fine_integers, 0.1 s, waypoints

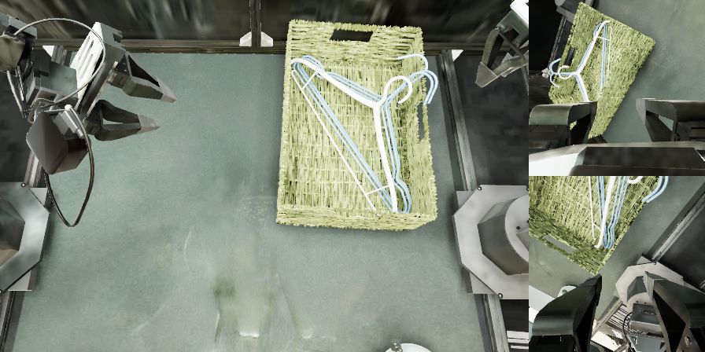R 176 -324 287, -10 20 -97, 48 -85 -22, 39. L 119 114 283, 0 -71 -70, -41 64 -65, 40. Camera -117 -18 710, 33 -1 -94, 1 -100 1
17643,-32437,28735,-28262,-7356,751,3948,11927,11392,28267,5820,-26966,11299,3990

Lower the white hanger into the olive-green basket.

17723,-32484,28444,-28469,-7377,874,3995,11861,11410,28310,5901,-26942,11263,4008
